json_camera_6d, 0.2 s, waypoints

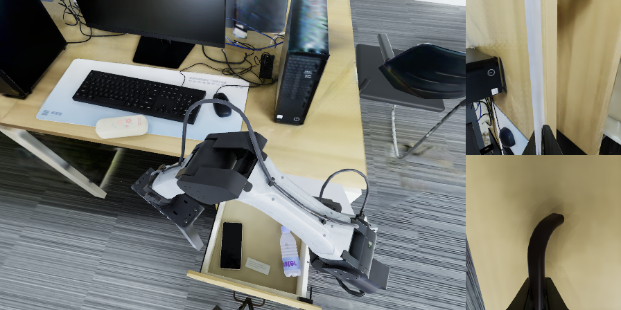R 45 458 778, 20 -44 87, 12 -87 -47, 9. L 199 112 608, 19 -37 91, -12 91 39, 2. Camera 683, 0 -49 -87
{"right": {"position": [0.045, 0.458, 0.778], "rotation": [-0.971, -0.202, 0.125, 0.121, -0.875, -0.470], "gripper": 0.009}, "left": {"position": [0.199, 0.112, 0.608], "rotation": [0.974, 0.181, -0.134, -0.116, 0.913, 0.392], "gripper": 0.002}}

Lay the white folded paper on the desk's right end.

{"right": {"position": [0.047, 0.457, 0.777], "rotation": [-0.973, -0.187, 0.134, 0.102, -0.872, -0.480], "gripper": 0.000}, "left": {"position": [0.217, 0.074, 0.627], "rotation": [0.967, 0.219, -0.126, -0.132, 0.863, 0.488], "gripper": 0.000}}
